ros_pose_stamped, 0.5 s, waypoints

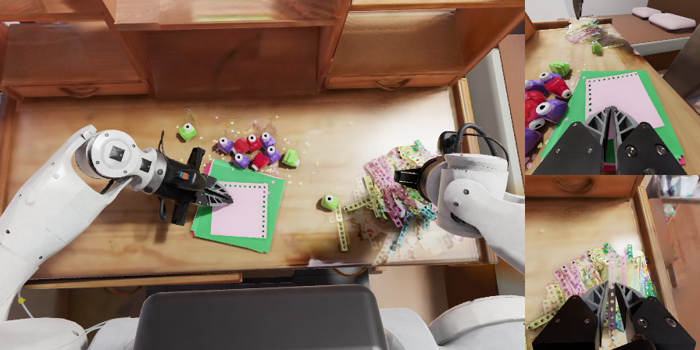R 266 -321 63, 31 -17 -93, -16 -98 12, 10. L 246 67 17, -20 -73 -65, -96 28 -1, 0. Camera 96 -2 832, 23 -1 -97, -3 -100 0
right_pose: {position: {x: 0.2658, y: -0.3210, z: 0.0626}, orientation: {x: 0.981, y: -0.071, z: 0.166, w: 0.074}}
right_gripper: {position: 0.0097}
left_pose: {position: {x: 0.2459, y: 0.0671, z: 0.0170}, orientation: {x: 0.546, y: -0.728, z: 0.252, w: 0.330}}
left_gripper: {position: 0.0000}

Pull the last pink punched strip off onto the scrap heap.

right_pose: {position: {x: 0.2643, y: -0.3221, z: 0.0549}, orientation: {x: 0.981, y: -0.073, z: 0.165, w: 0.075}}
right_gripper: {position: 0.0000}
left_pose: {position: {x: 0.2451, y: 0.0690, z: 0.0143}, orientation: {x: 0.549, y: -0.728, z: 0.248, w: 0.328}}
